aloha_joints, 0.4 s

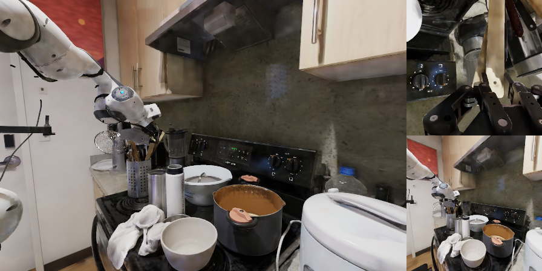R joints 45 -1 -3 -125 79 178 -68, 556 393 288, 59 58 -56, -58 79 20, 27. Camera 159 -478 409, 64 76 -12, 77 -64 0
[0.780, -0.017, -0.052, -2.179, 1.385, 3.105, -1.195, 0.30]

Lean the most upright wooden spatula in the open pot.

[0.674, -0.128, -0.021, -2.159, 0.663, 2.969, -0.492, 0.00]
